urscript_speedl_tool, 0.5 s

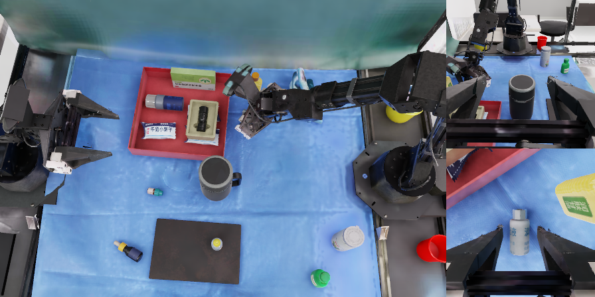R 86 921 447, -24 92 30, 60 -11 79, 37. L -207 641 269, 100 6 -6, -6 1 -100, 69. Camera 942, 1 94 35, 100 -1 0

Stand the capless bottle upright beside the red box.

speedl(in_tool([0.000, 0.001, 0.000, 0.00, 0.00, 0.00]), a=5) # right
rq_move(255) # right
speedl(in_tool([0.000, 0.000, 0.000, 0.00, 0.00, 0.00]), a=5) # left
rq_move(2) # left
